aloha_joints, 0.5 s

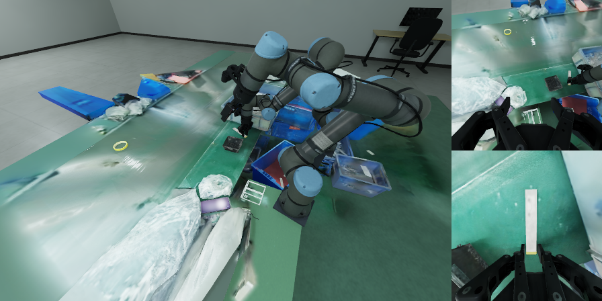R joints -52 -113 -113 -45 91 53, 503 -46 18, 0 0 -100, -26 -97 0, 31. L joints -46 -54 -110 -86 72 41, 374 338 424, 47 -1 -88, -2 -100 0, 88. Camera 28 829 803, 43 -58 -70, -80 -60 0
[-0.809, -0.949, -1.911, -1.500, 1.262, 0.718, 1.00, -0.902, -1.964, -1.965, -0.781, 1.595, 0.928, 0.36]

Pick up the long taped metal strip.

[-0.809, -0.949, -1.911, -1.500, 1.262, 0.718, 1.00, -0.904, -1.970, -1.967, -0.773, 1.595, 0.926, 0.36]
